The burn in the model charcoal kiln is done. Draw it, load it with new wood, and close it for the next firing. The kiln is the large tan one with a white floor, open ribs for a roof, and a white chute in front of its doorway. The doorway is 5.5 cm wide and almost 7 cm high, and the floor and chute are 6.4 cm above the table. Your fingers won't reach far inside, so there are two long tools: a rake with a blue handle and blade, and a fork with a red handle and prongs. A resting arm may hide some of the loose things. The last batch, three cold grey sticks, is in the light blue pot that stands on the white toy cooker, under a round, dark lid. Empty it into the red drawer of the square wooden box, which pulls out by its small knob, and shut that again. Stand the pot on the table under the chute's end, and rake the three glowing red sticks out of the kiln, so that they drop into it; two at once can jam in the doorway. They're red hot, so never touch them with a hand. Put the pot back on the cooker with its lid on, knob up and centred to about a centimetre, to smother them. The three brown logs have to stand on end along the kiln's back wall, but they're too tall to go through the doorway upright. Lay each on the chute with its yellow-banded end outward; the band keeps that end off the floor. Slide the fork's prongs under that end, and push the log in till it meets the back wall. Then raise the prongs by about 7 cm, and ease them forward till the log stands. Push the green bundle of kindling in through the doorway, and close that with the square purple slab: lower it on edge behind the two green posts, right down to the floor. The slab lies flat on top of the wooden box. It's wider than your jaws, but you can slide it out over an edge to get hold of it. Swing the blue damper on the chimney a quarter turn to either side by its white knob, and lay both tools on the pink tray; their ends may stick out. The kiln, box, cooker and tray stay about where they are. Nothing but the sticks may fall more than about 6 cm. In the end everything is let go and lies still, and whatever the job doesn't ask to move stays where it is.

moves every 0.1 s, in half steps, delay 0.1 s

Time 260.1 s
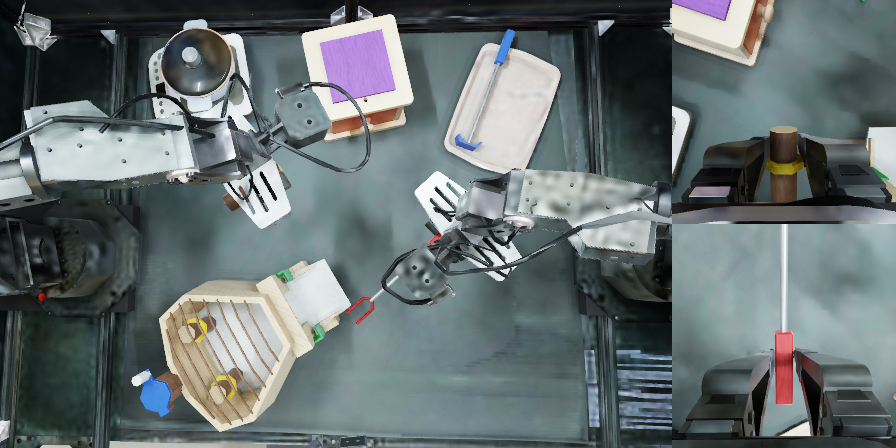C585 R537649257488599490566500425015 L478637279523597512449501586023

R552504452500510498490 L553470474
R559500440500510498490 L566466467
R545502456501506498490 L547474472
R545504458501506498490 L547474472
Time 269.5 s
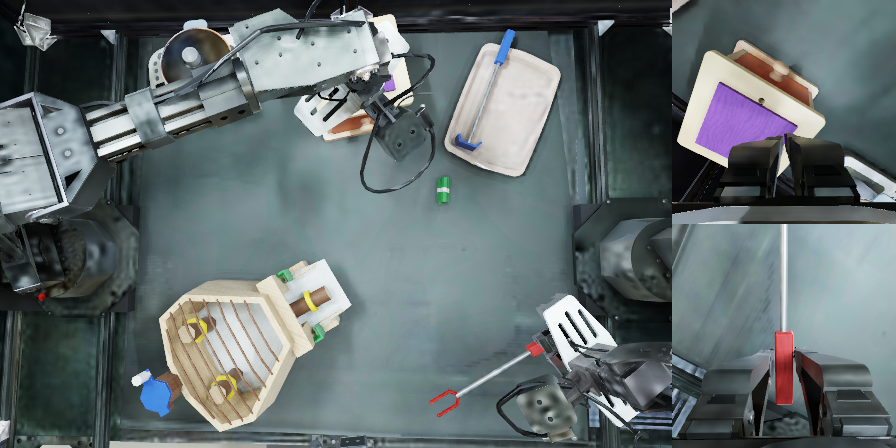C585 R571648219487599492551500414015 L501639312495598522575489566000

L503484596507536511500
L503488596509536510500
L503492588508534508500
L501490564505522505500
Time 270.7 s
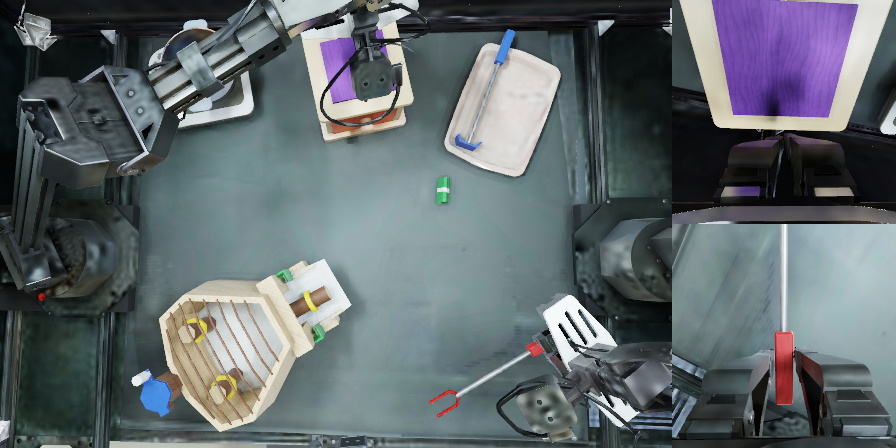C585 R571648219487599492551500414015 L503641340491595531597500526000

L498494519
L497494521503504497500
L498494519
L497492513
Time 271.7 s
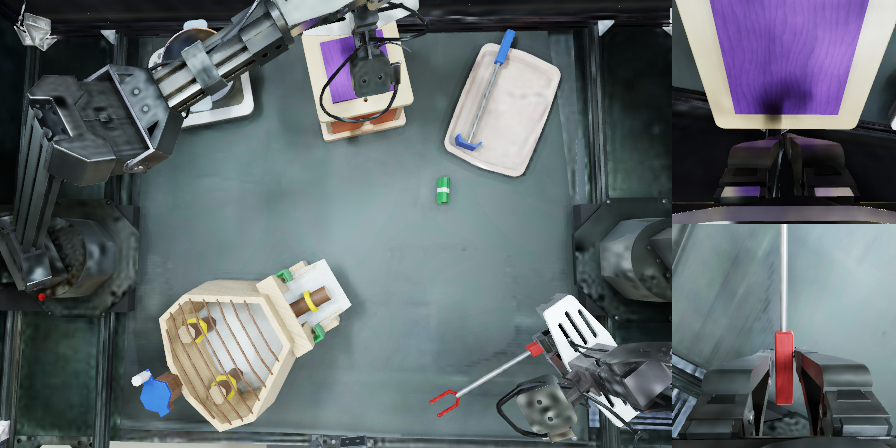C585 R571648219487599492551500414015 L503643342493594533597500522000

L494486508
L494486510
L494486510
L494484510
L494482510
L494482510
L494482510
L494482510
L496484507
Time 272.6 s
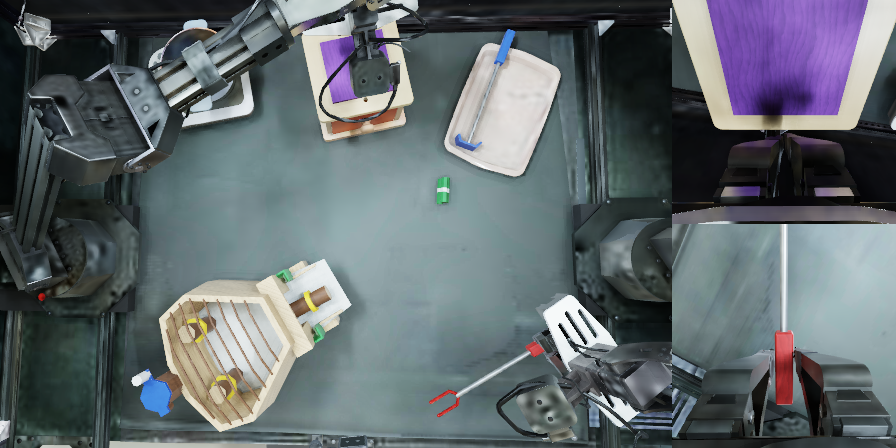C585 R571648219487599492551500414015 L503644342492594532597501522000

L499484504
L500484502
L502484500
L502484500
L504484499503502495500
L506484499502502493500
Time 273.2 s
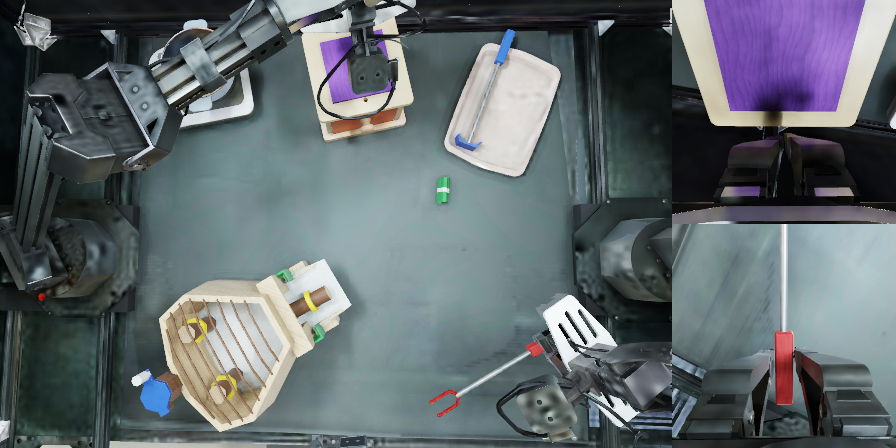C585 R571648219487599492551500414015 L502644343492594532597500523000

L505496497502502493500
L503502497
L503508495
L501512496
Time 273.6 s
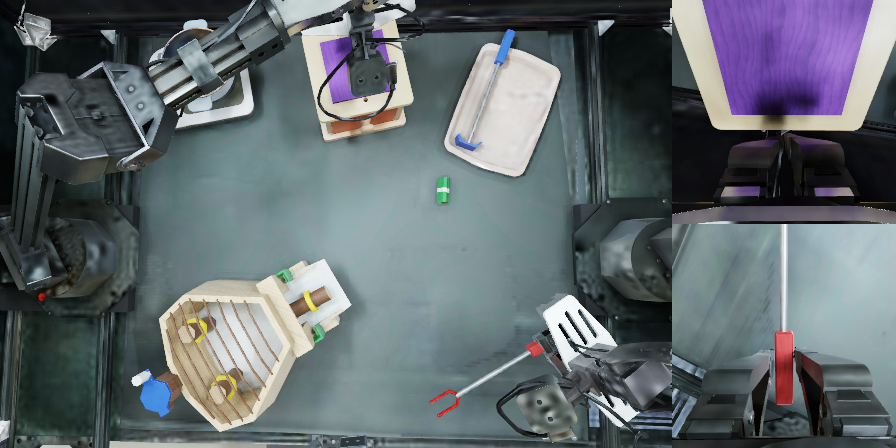C585 R571648219487599492551500414015 L503646343494594533598499521000

L505502488
L507492480
L508488475
L509488471
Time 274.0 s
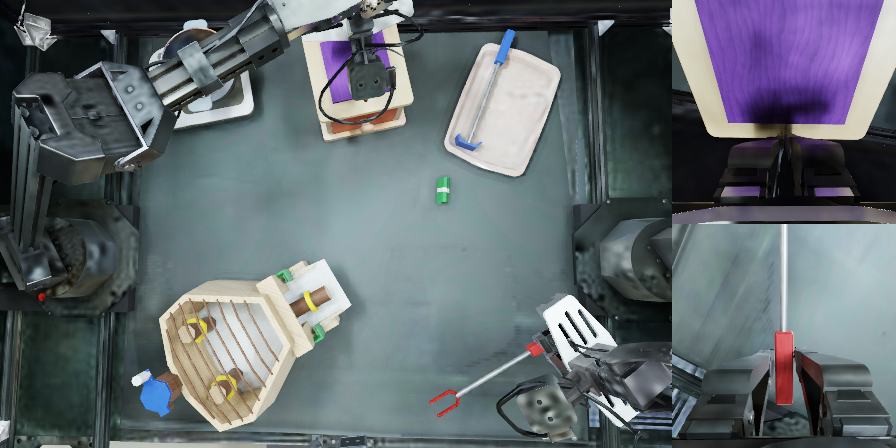C585 R571648219487599492551500414015 L503648343494594533597498522000

L511488469
L512490466
L512488466
L512490464
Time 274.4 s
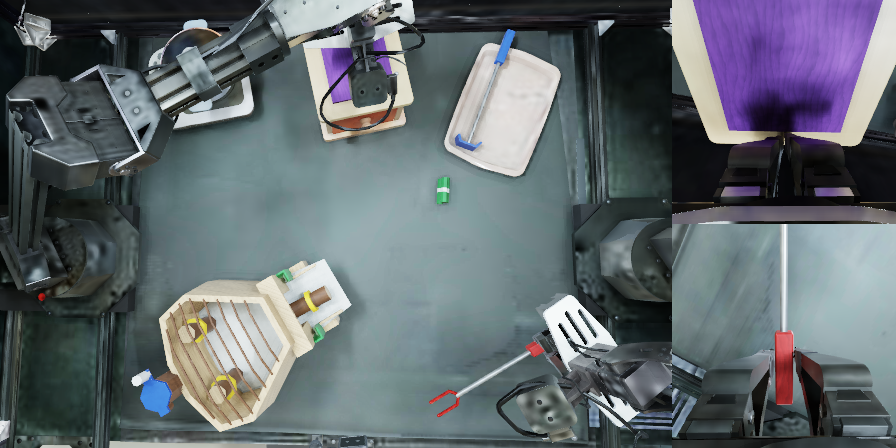C585 R571648219487599492551500414015 L503648340494594534597498523000

L514488464
L514490464
L511490462
L511492462
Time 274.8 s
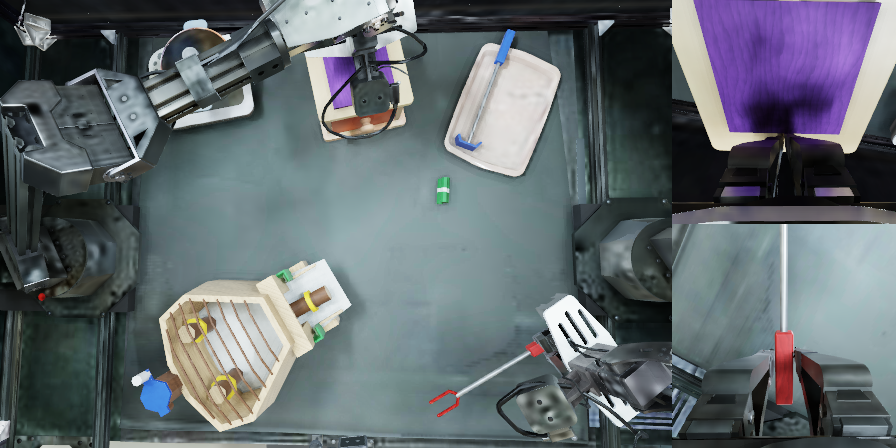C585 R571648219487599492551500414015 L504648337494594534597498523000

L513490462
L513492462
L513490462
L513490462
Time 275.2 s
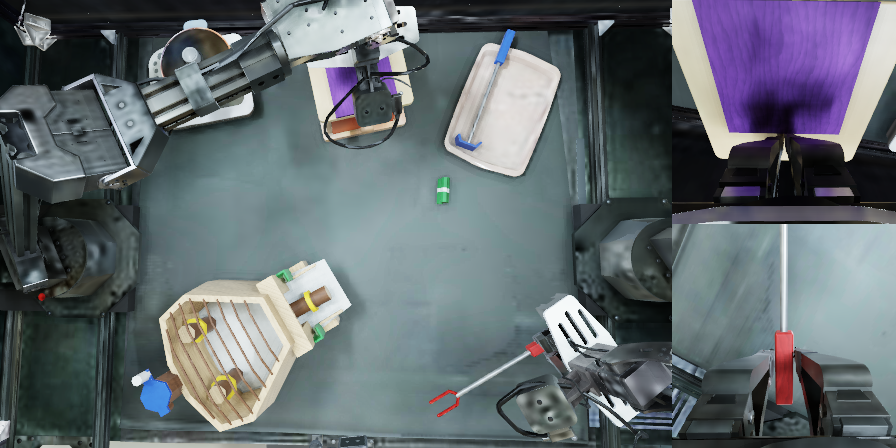C585 R571648219487599492551500414015 L505648334494594534597498523000

L511492462
L511492462
L511492462
L511492462
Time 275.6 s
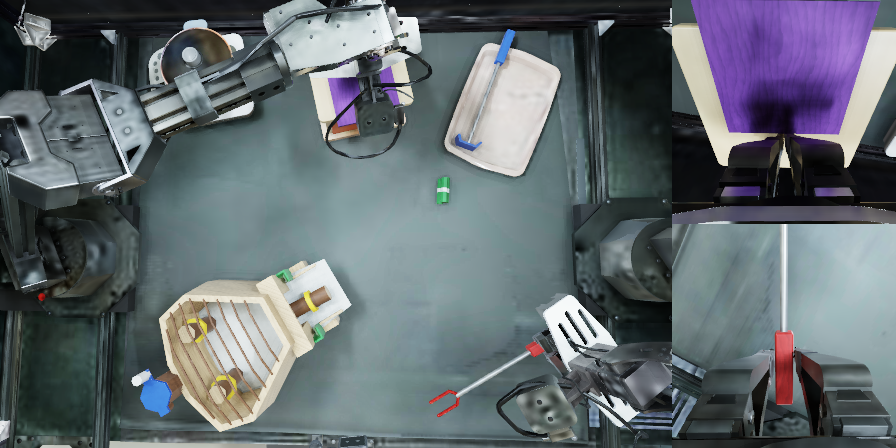C585 R571648219487599492551500414015 L505648330494594534597498523000

L511490469
L508492475
L505476488
L504460499
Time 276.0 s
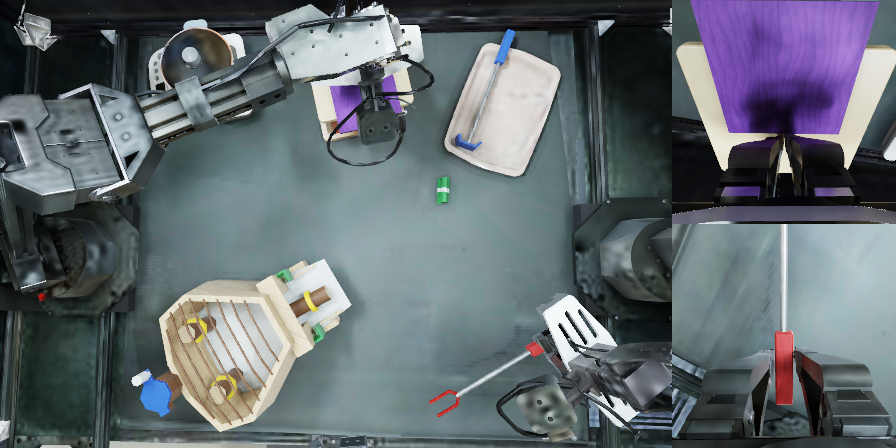C585 R571648219487599492551500414015 L506648328494594534597498523000

L508450490502510510530
L510450481507516519530
L509468469512520530522
L512480458514522534500
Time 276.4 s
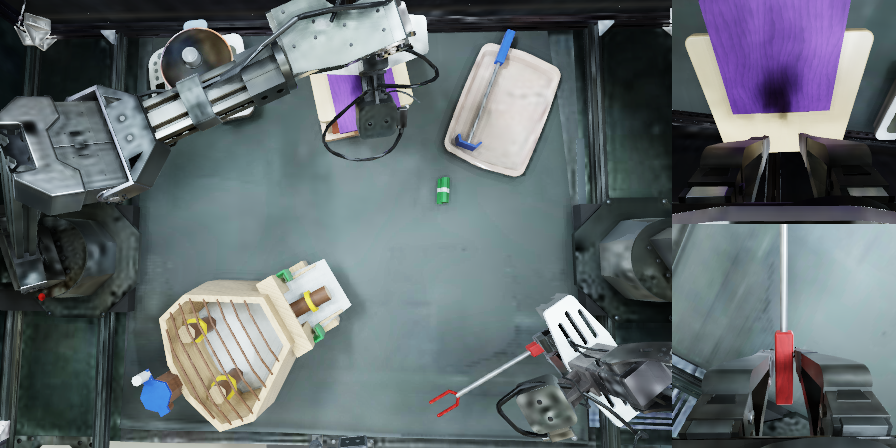C585 R571648219487599492551500414015 L506640327487592537598507516029

L513486453515522535500
L512488456515522535500
L508486459515522535500
L508486459515522535500
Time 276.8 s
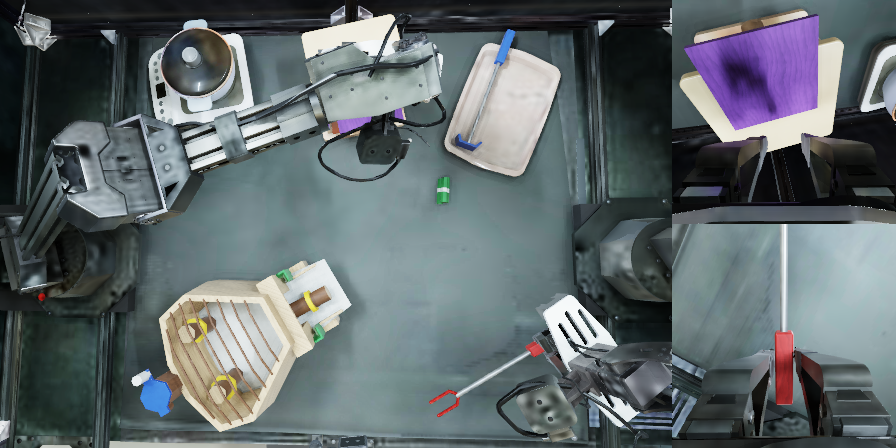C585 R571648219487599492551500414015 L507638322475585546597525506030

L508486459517522535500
L510488458517522535500
L510488456517522535500
L511488454517522535500
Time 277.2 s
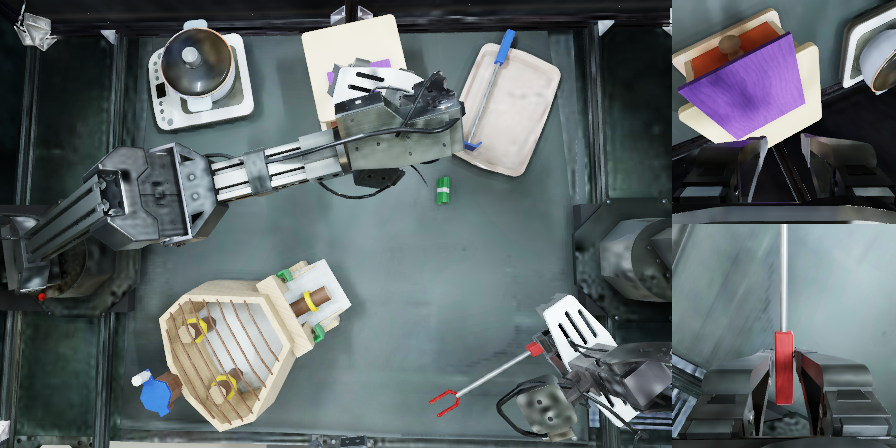C585 R571648219487599492551500414015 L507635315464572559588547496030

L510490456517522535500
L512490456515522535500
L512492456515524535500
L510494456517522535500
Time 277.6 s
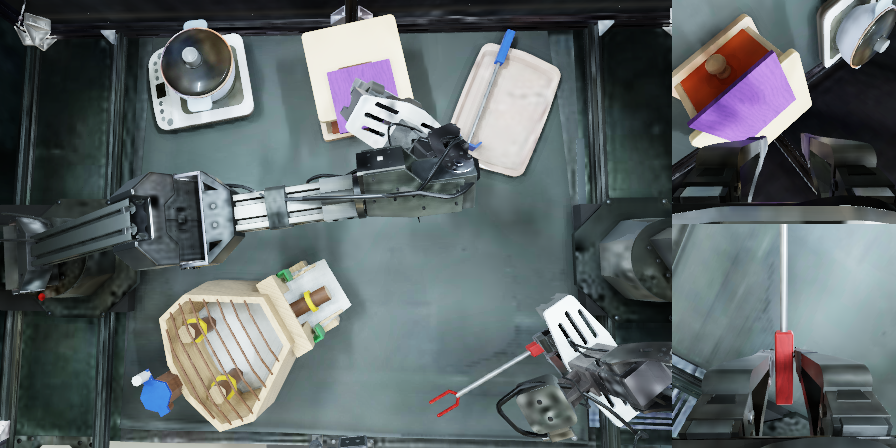C585 R571648219487599492551500414015 L508634310459560568577563490030

L508500459517524537500
L509506461518524539500
L509512463518524539500
L508514465517524537500
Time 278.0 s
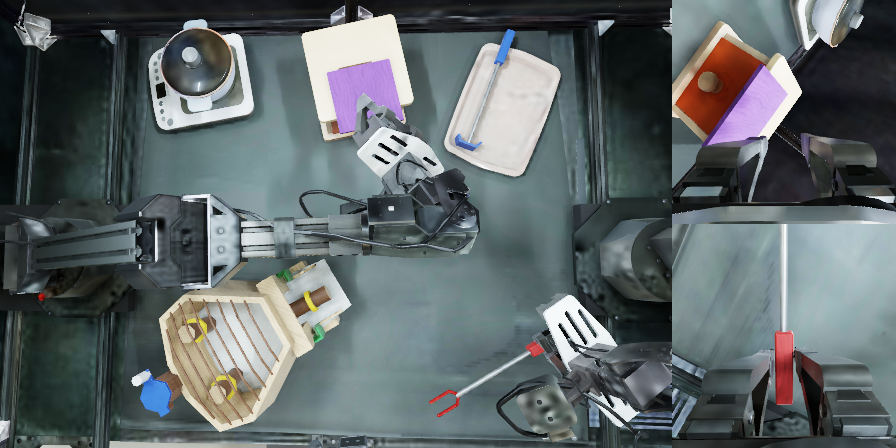C585 R571648219487599492551500414015 L510634304458545579561578488030

L508522467515524537500
L507524469515524537500
L508526473515524537500
L507528471518526539500
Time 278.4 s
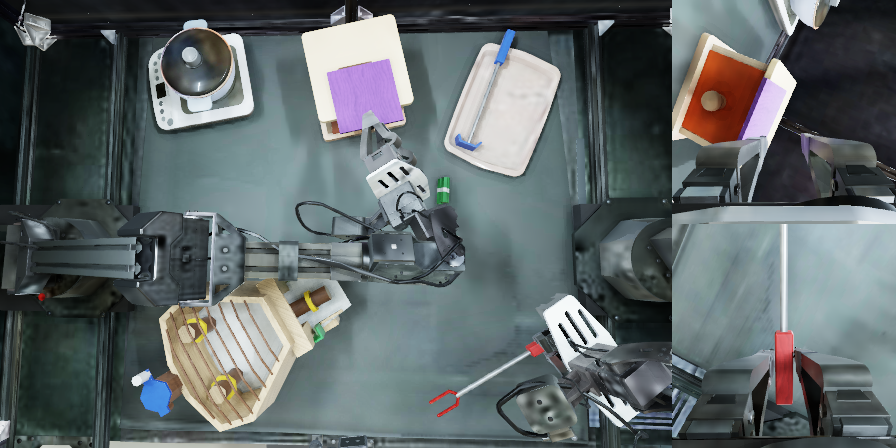C585 R571648219487599492551500414015 L511638300461529587542590489030

L507528471518526539500
L507530471515524537500
L507518478511518526500
L505520480510516524500
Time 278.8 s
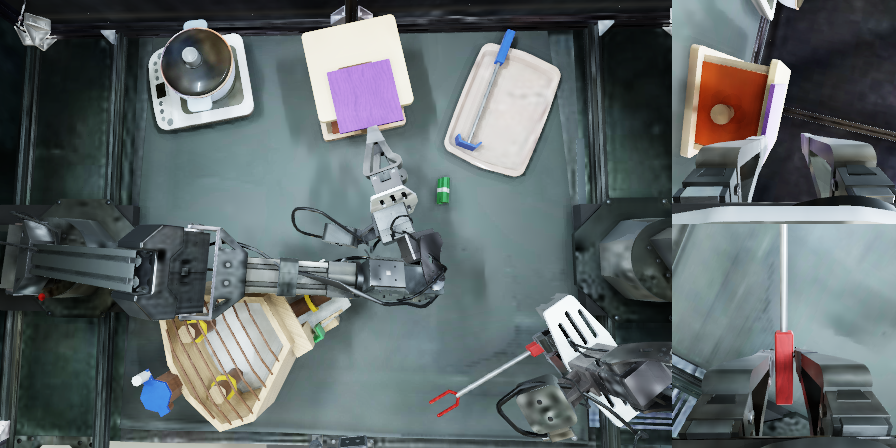C585 R571648219487599492551500414015 L512642297469514594522597493030

L504520483510514522500
L503520481510514522500
L503520481510514522500
L503516489509512518500
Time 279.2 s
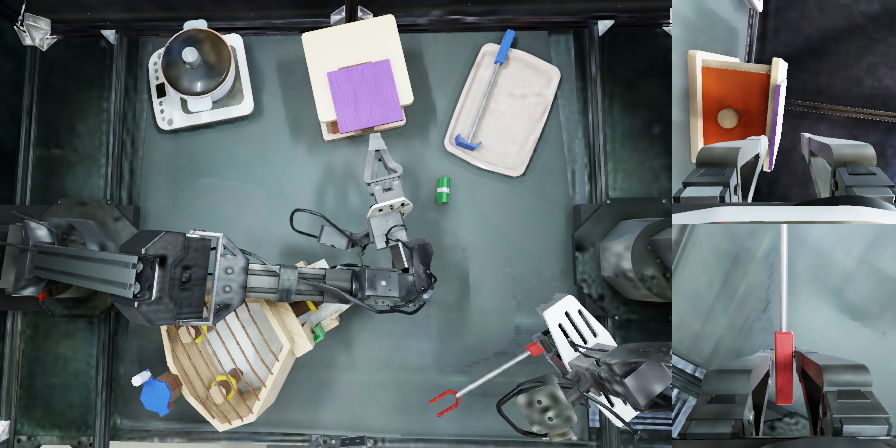C585 R571648219487599492551500414015 L512645296474507596512599496030

L501514496506510517500
L499512502506508515500
L498510500505506511500
L500504498504504507500
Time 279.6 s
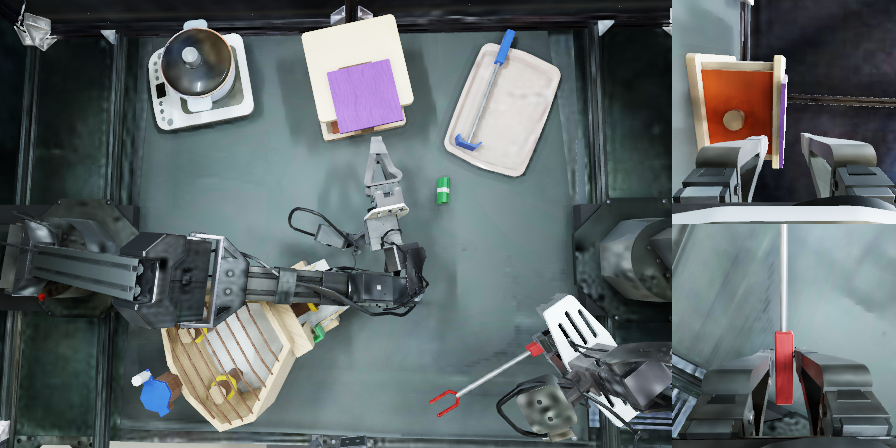C585 R571648219487599492551500414015 L512647296479502598504600499030

L500502498503502505500
L499500496503502505500
L499502496501502506500
L499502496
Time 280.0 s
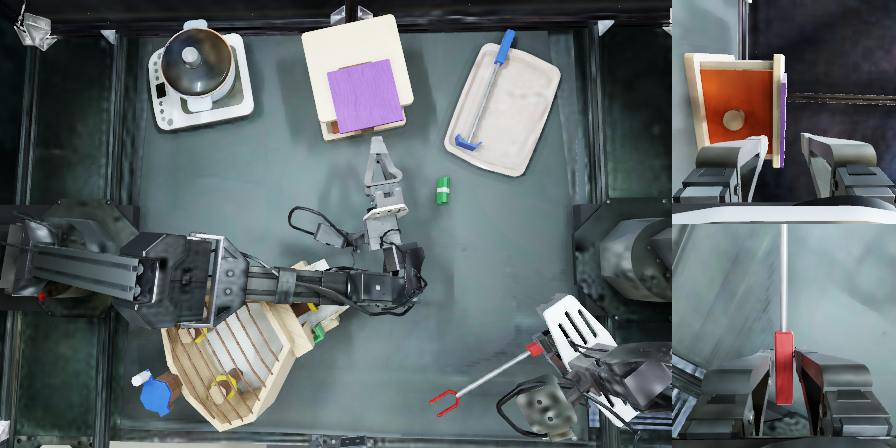C585 R571648219487599492551500414015 L512647296479502598504600499030

L499502496
L499502496
L499502496
hold
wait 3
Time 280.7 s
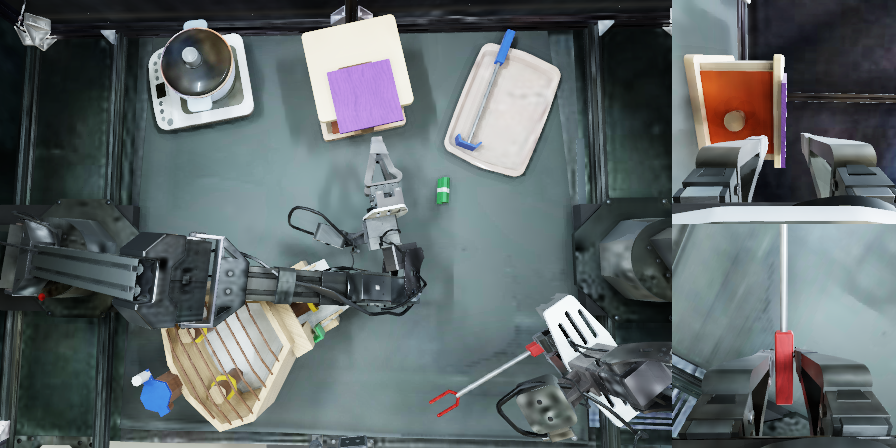C585 R571648219487599492551500414015 L512647296479501598502600499030

hold
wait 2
L496504509
L494508518502500500500
L492506535
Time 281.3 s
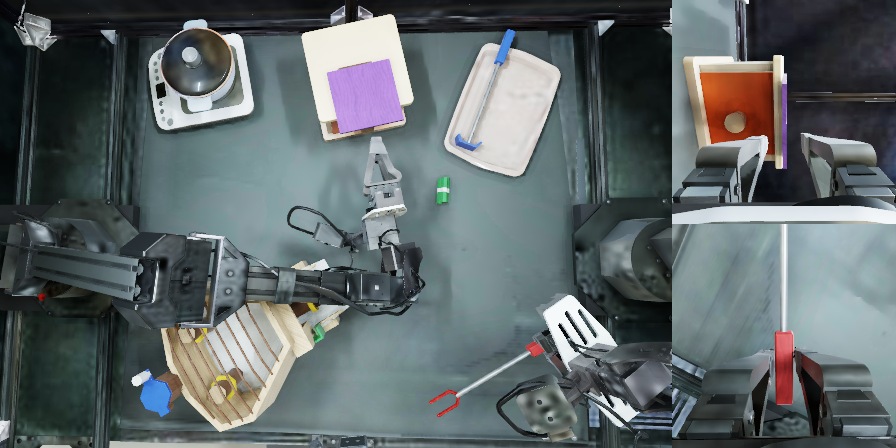C585 R571648219487599492551500414015 L512648296480500598501600500030

L490502550
L489498556
L490492552
L494486532501498494500
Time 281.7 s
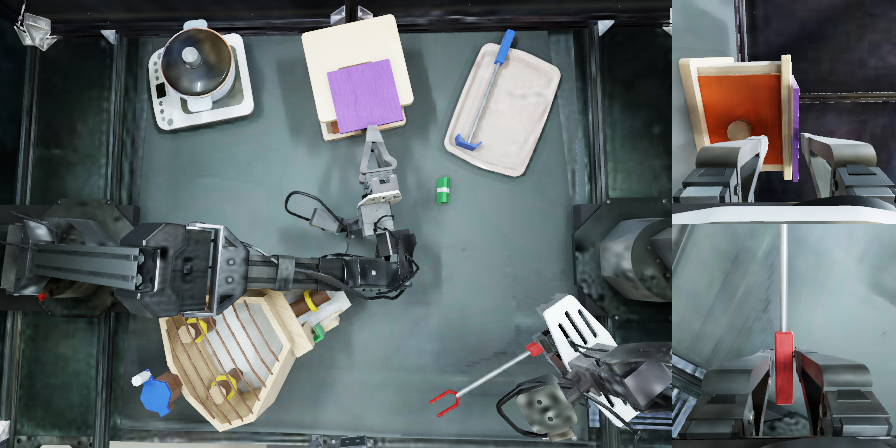C585 R571648219487599492551500414015 L511651303480499598499600500030

L498484517501498494500
L500484508501498494500
L499484506
L499486506499498494470
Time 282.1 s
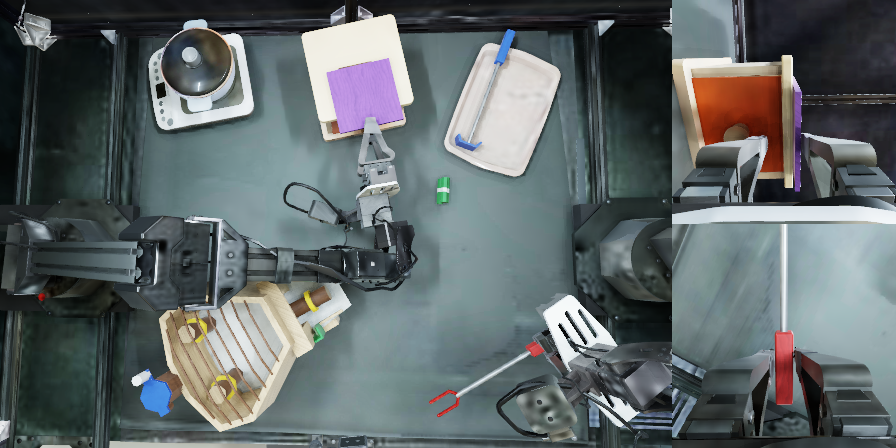C585 R571648219487599492551500414015 L510651305480499598499600501030

L499486506499498494470
L499486506499498494483
L499490511499498494492
L499494511499498496494
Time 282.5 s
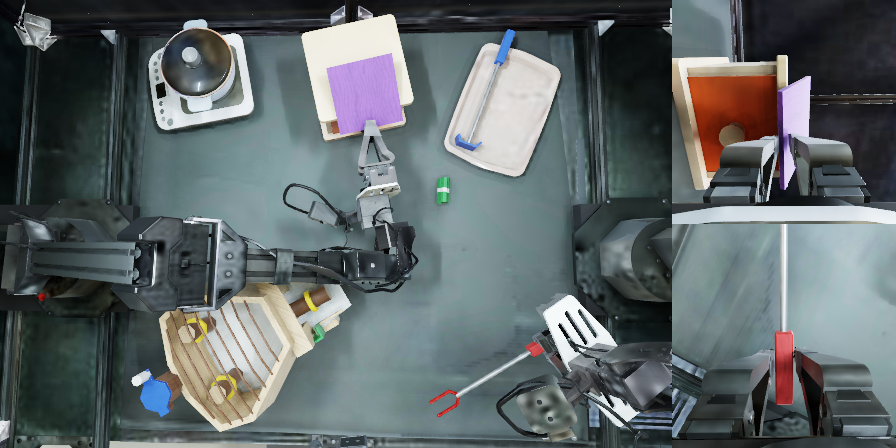C585 R571648219487599492551500414015 L510649304480499598500600501007

L499494511499498496494
L498494509499498496494
L500478502
L504462493
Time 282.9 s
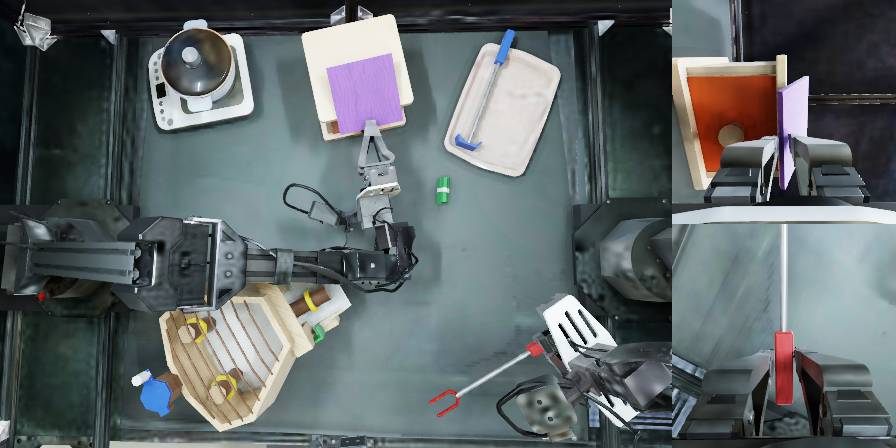C585 R571648219487599492551500414015 L510649304480498598499600502007

L493448489492490485494
L484438485489482474495
L475442483487476464495
L469452483486474460495
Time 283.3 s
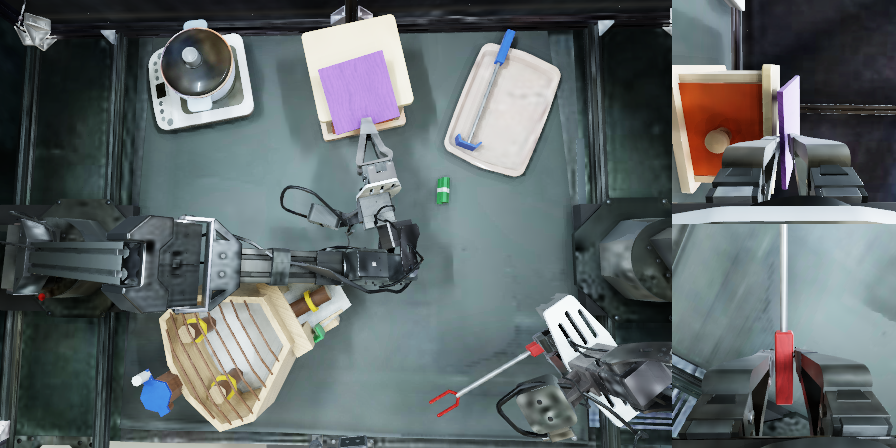C585 R571648219487599492551500414015 L508644303473504596505600498006

L466460486486472460495
L466462486486470460495
L464462486486470460495
L462462487484468461495
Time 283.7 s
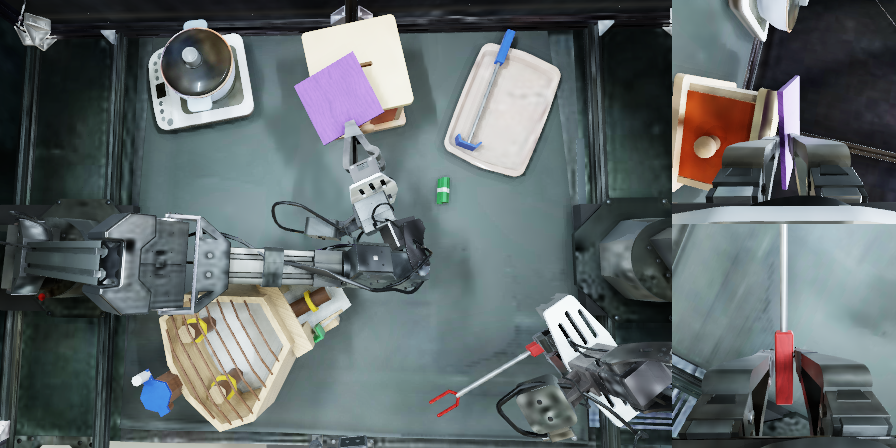C585 R571648219487599492551500414015 L502641300460517590525597492006

L463464491484468461495
L463464493486468460495
L461466493486468460495
L463468491486468460495
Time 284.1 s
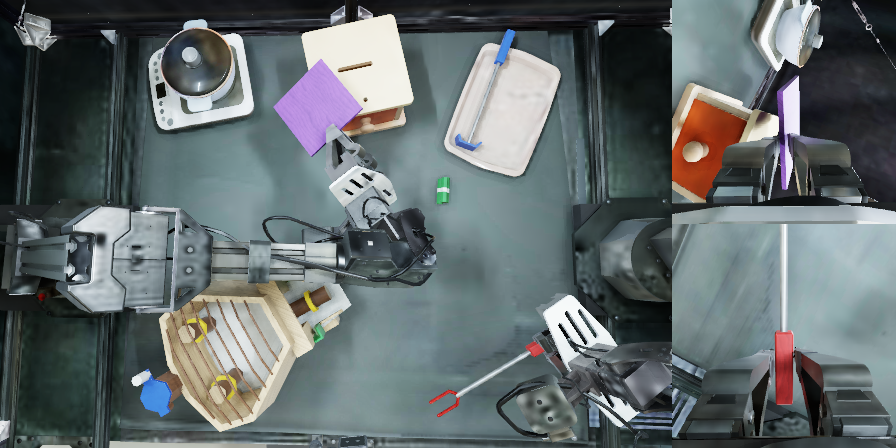C585 R571648219487599492551500414015 L495637297450534580545589491006

R491500513 L463468491484468461495
R483502525 L460470489484468461495
R466504547500504500490 L461472491485470465495
R456504562 L463474491486472466495
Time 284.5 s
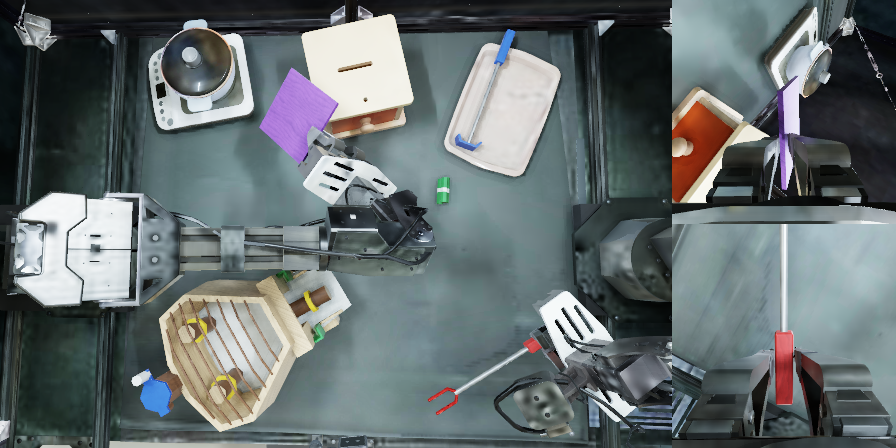C585 R569648222488599493552500414015 L489633295446551567564577493006

R462502553500506500490 L474480494489478474495
R459498551 L476480496490480476495
R454498555500502500490 L476484494490480476495
R446498565 L476482494489478474495
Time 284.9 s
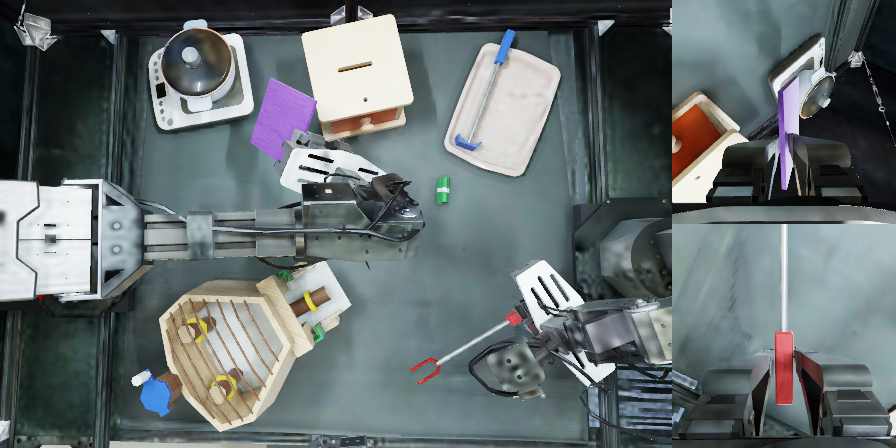C585 R564650231489599494551500414015 L485631293446563556574567498006

R445498569500506500490 L476482494491478473495
R445498569 L474482494489478474495
R446498567 L474482494489478474495
R447498569500504500490 L475482492489478474495
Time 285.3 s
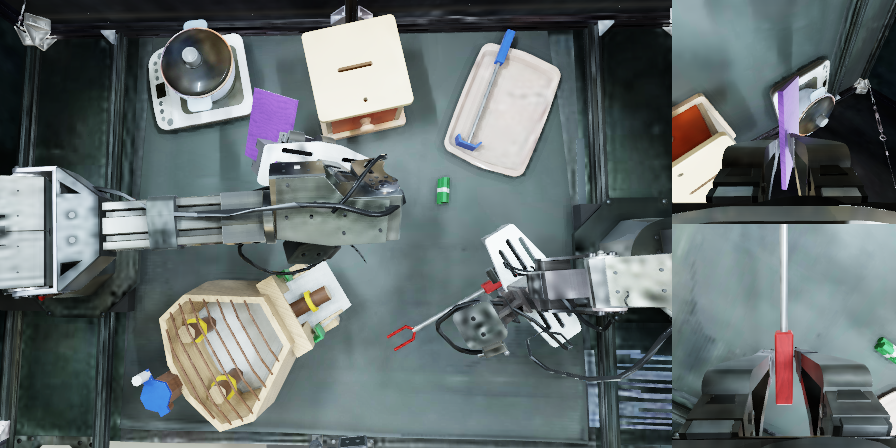C585 R554651244491599494550500413015 L480629291449574545583555504006

R445496571 L475484492489478474495
R447498571500504500490 L475484492489478474495
R447500571 L473482490489474472496
R447500571500504500490 L471482491488472468495
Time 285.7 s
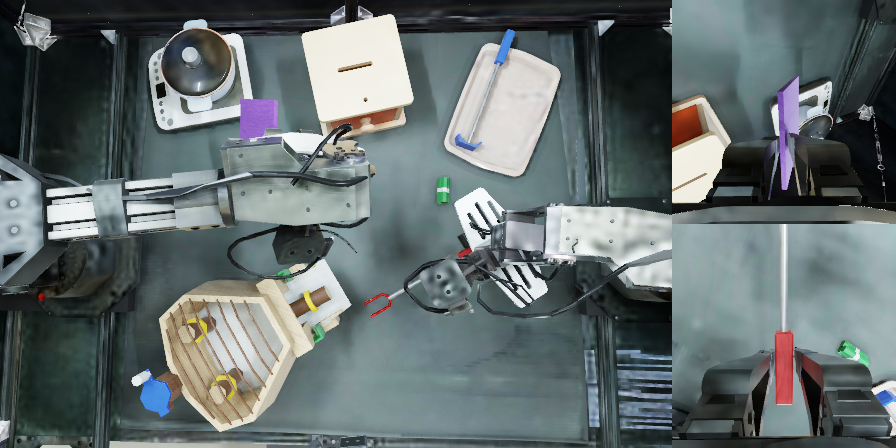C585 R547651254492600495549500413015 L476627289454581536589545510006

R459498551 L478486493490478476495
R468504529 L477486491489478474495
R471514509 L472484486487474470496
R478508503 L468480485485470465496
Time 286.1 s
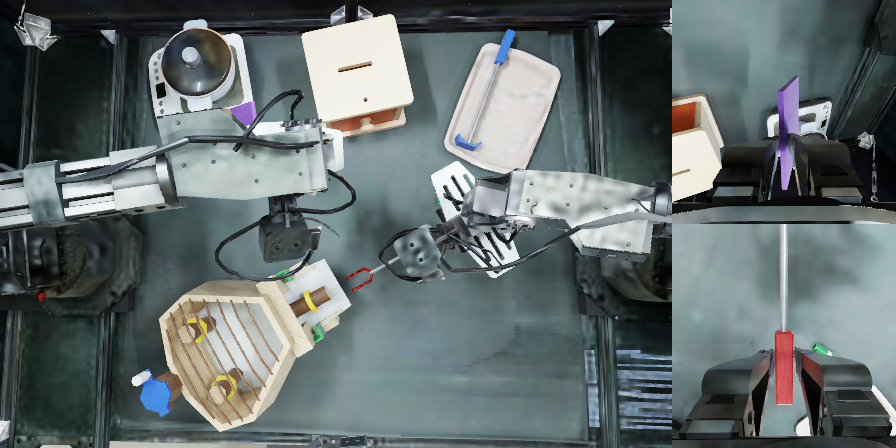C585 R541654262493600495548499412015 L472624287463589526592533519006

R486500501 L468480485483468465496
R490492500 L468482485483466465496
R492490500 L470484487486468466496
R492490500 L481490490490478476496
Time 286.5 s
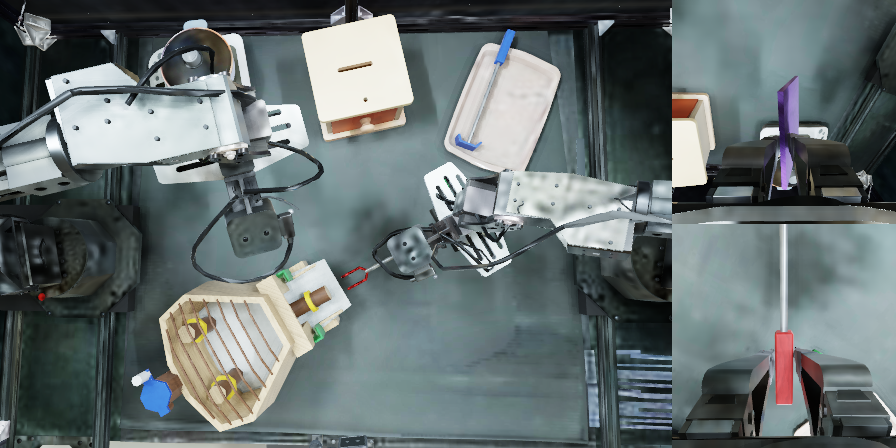C585 R540655262493600495548499412015 L466620285478597513593517533006

R492490500 L487492491490480478496
R492490500 L489494488489480480496
R492490500 L487492491489480482496
R492490500 L490494494490482484496
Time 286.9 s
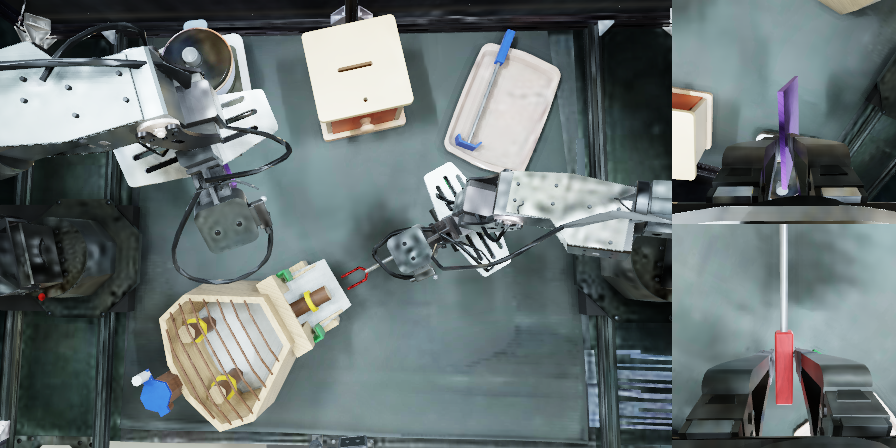C585 R540655262493600495548499412015 L462618283490599506590507543006

R492490502 L497498495493488489496
R492490500 L497498495493488489496
R492490502 L494498493493486487496
R492490502 L492494494492482483496
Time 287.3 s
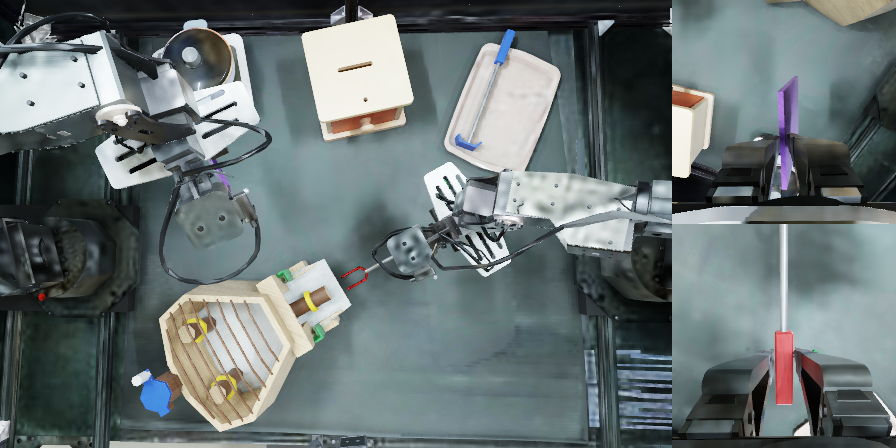C585 R540655262493600495548499412015 L460617282495600502588503547006

R492490502 L497498497493486489496
R492490502 L504500499494490493496
R492490502 L506504499495494497496
R492490502 L508504498497494497496
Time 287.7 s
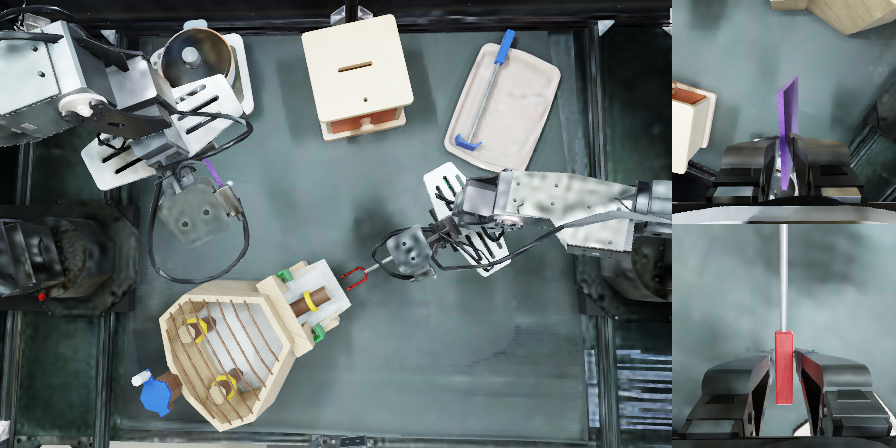C585 R539655262493600495548499412015 L459616282499600501587500550006

R496494501 L506504499498494499496
R498494500 L506502499498494499496
R499494502 L506502501
R499494502 L508502498
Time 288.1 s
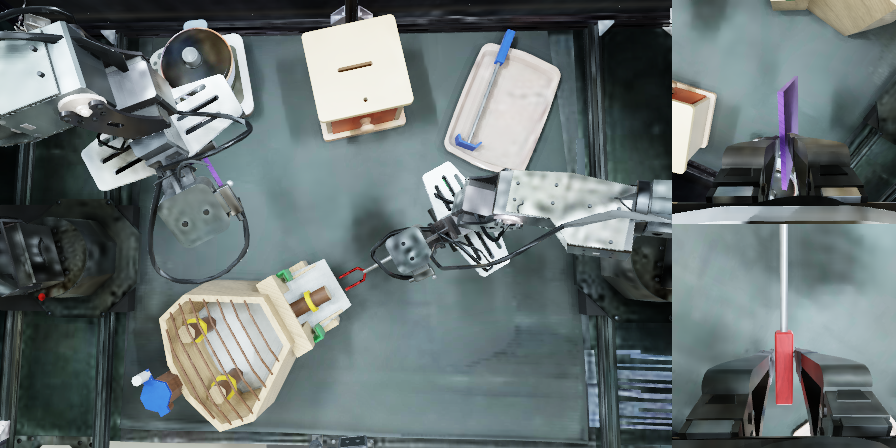C585 R539655262492600495548499412015 L458616282500600501586500550006

R500496502 L508502498
R500496502 L508502500
R500496502 L508502500
R500496502 L508502500
R500496500 L508502500
R500496500 L508502500
R500496500 L508502500
R492494494502504501490 L508502500
R484494483504504501490 L508502500
R481502480 L506502501
R481512480 L506502501
R493526487501500498490 L504502501
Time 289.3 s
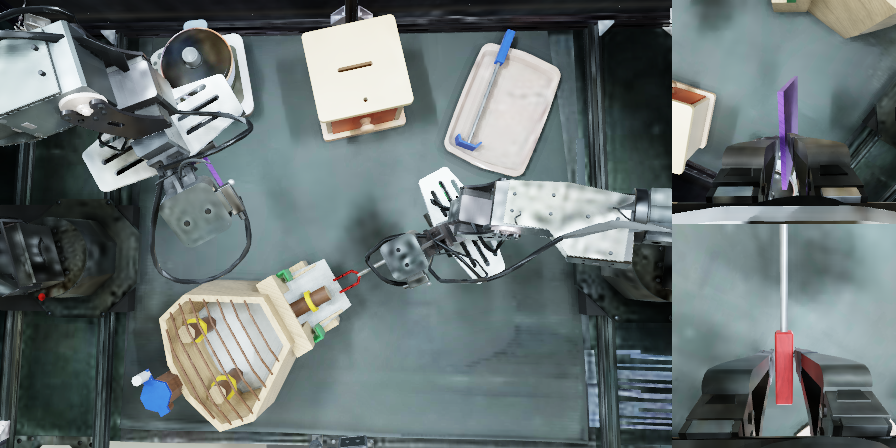C585 R536654260491600497547501412015 L459617282500600500586500552006

R500536492 L504500501
R505530495
R509522494
R495512489
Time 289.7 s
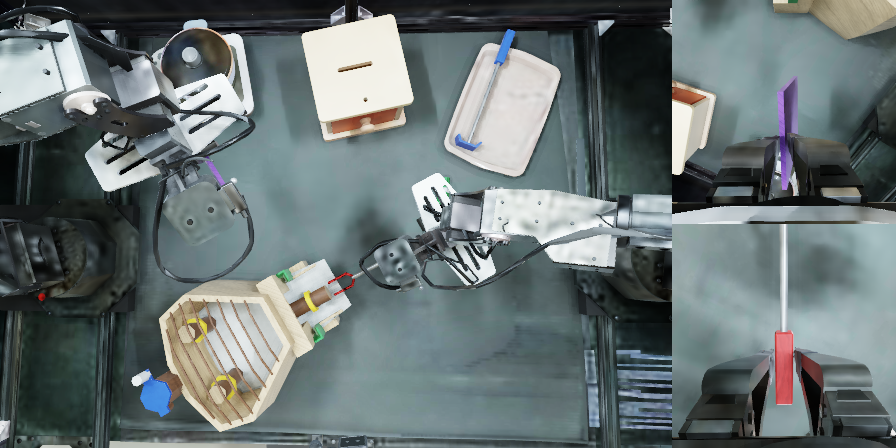C585 R535657259490599497546502411015 L459617282500600499585500552006

R480508484
R468502479
R460498479
R465482484499500502490
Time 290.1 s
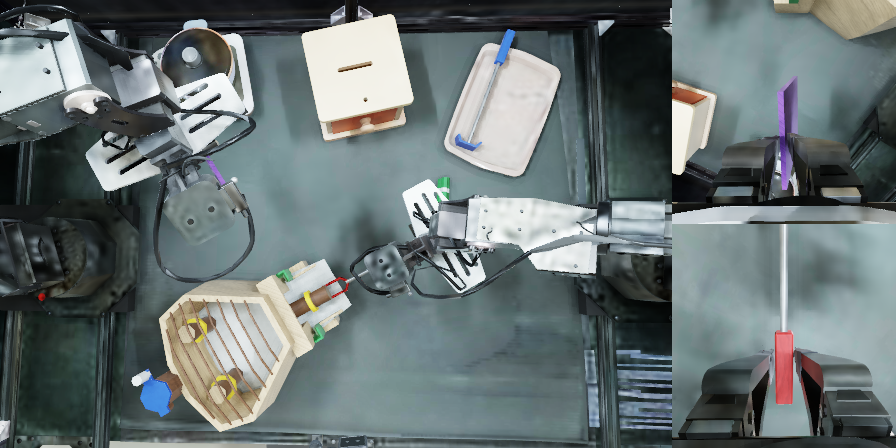C585 R532658257492600497546501411015 L459617282500600500585500552006

R472466486499502506490
R465474482
R452488473499500502490
R442496467
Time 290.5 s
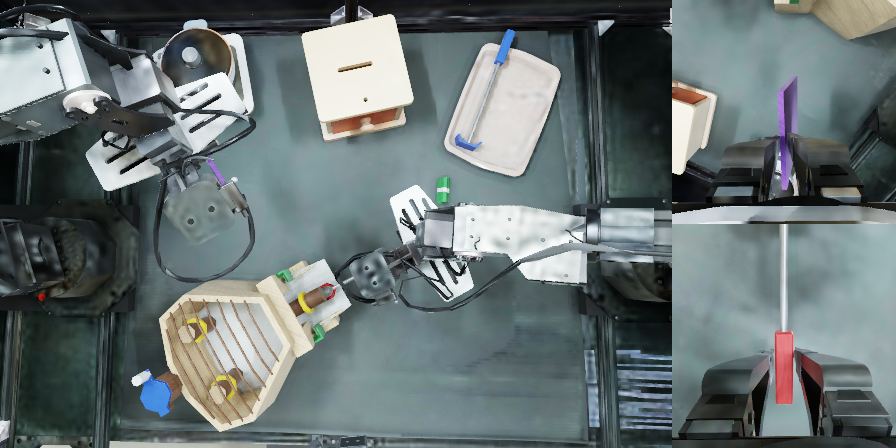C585 R526655254490599497545501411015 L459617282500600500585500552006

R440500465499500502490
R438496466
R437496468
R438494468
